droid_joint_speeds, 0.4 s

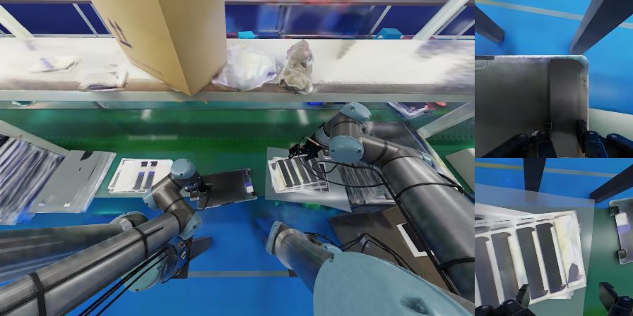R joints 65 -98 121 -107 -79 -26, 419 -303 173, 0 21 -98, 1 98 21, 87. L joints 46 -97 149 -141 -90 -53, 302 199 22, 0 0 -100, -16 99 0, 35. Camera 107 7 767, 47 -1 -88, -1 -100 1

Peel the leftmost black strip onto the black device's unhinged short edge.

[0.00, 0.00, 0.00, 0.00, 0.00, 0.00, 0.00, 0.00, -0.01, 0.00, 0.01, 0.00, 0.00, 1.00]
